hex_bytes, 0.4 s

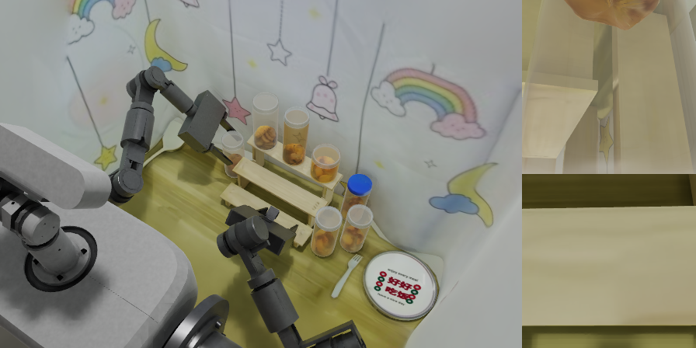R 41 1118 622, 39 71 59, 83 0 -56, 94. L -97 1064 838, 61 77 -18, 28 0 96, 89. Camera 1176, -1 82 57, 100 1 0

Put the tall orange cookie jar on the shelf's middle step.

8008008008008008000007F57D37E37F27FB7F36C2
